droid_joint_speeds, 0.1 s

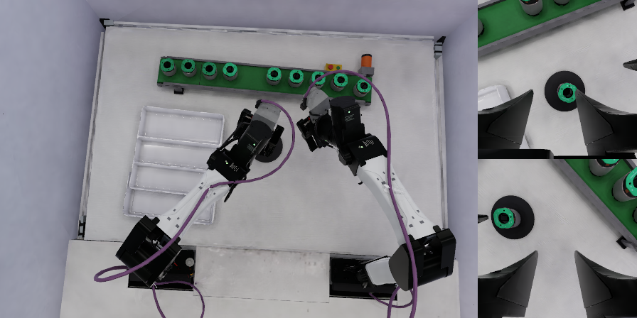R joints 22 102 77 -27 -12 -16, 403 -117 122, 47 42 -77, 66 -75 0, 56. L joints -39 102 69 -7 -9 -9, 390 27 120, 70 -34 -63, -42 -91 2, 66. Camera 159 77 1064, 15 1 -99, 5 -100 0

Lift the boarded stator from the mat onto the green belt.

[-0.03, 0.04, -0.04, 0.05, -0.03, -0.04, 0.40, -0.10, 0.09, -0.05, 0.18, -0.11, -0.05, 0.30]
